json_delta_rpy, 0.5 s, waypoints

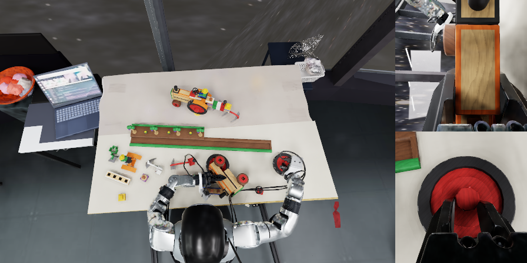R 278 -424 37, 64 -19 -74, -28 -96 0, 25. L 213 -101 81, 2 -99 -10, -12 10 -99, 31. Camera 77 4 1031, 37 1 -93, -3 -100 -2

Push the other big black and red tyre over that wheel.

{"right": {"position": {"x": -0.1, "y": -0.2, "z": 0.0}, "grip": 0.14}, "left": {"position": {"x": 0.5, "y": 0.7, "z": -6.1}, "rotation": {"roll": 0.4, "pitch": 0.1, "yaw": 0.2}, "grip": 0.21}}
